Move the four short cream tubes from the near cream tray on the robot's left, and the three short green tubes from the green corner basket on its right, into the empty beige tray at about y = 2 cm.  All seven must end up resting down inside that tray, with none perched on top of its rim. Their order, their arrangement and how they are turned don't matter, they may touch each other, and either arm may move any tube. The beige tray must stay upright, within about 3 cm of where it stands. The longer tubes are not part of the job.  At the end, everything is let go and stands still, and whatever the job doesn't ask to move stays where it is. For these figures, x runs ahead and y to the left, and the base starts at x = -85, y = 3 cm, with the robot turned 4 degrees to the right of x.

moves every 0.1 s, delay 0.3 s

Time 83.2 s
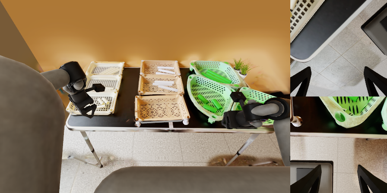C546 R592634341499591542600501501052e591600249 L433633357500600501569501428077e419546284

B521501502
B521501502
B521501501
B521501501
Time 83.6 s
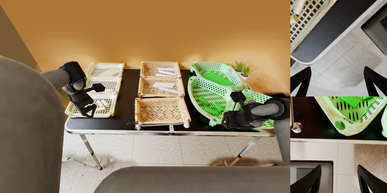C545 R592632343498591542600501502052e592599250 L433631357500600501570501429077e420545283

B521501501
B521501502
B521501502
B521501501
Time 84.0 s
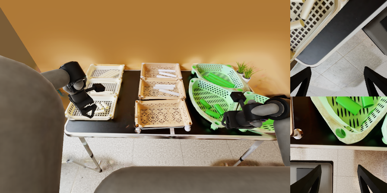C545 R591629343499591542600501501052e591596251 L433628358500600501570501428077e419541285

B521501501
B521501501
B521500502
B521500502
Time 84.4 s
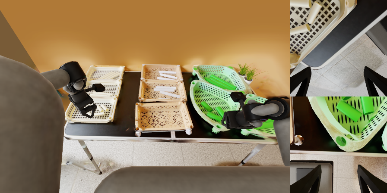C546 R594635340498591542600501502052e594601247 L435634354500600501570501429077e421547280

B521500501
B521501501
B521501501
B520501501
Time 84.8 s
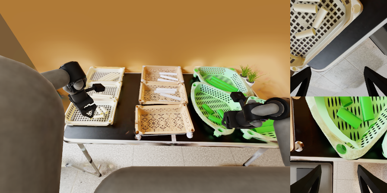C546 R592637343498591542600501502052e592603250 L434636356500600501570501428077e420549283

B520501502
B520501502
B521501502
B521501501
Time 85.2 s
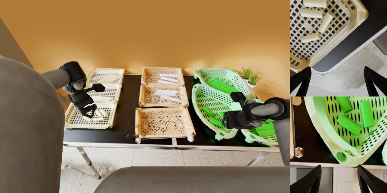C546 R591637337500591542600501498052e588604245 L433636356500600501567501426077e417549283

B521501501
B521501501
B521501502
B521501502
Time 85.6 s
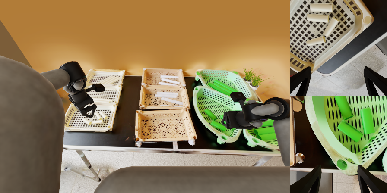C545 R592632341498591542600501503052e593599249 L433631354500600501570501429077e420544280

B521500502
B521500501
B521500501
B521501501
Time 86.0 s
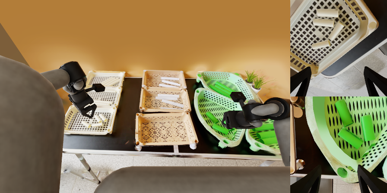C545 R593633341498591542600501503052e594600248 L434632353500600501571501429077e421545279

B516501501
B511501501
B506501500
hold
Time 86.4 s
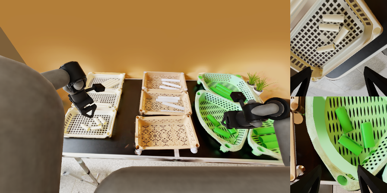C545 R588632338499591542600501502052e588598246 L430631353500600501570501428077e416544279

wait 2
R504501502497499500500 L503503503
R508503505494497499500 L505506505
R517505510489495498500 L510511511
R523504515487494498500 L514516515499501500500
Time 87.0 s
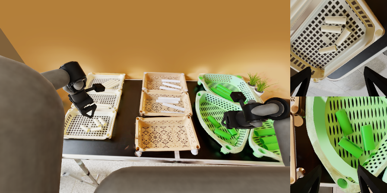C546 R590633339498591541600501502052e591599247 L432632353500600501570501428077e418546280

R531503518487494497500 L518522518
R530502519488494498500 L522524519
R533503519489494496500e525440540 L519524515
R534501519490495495500 L516522512
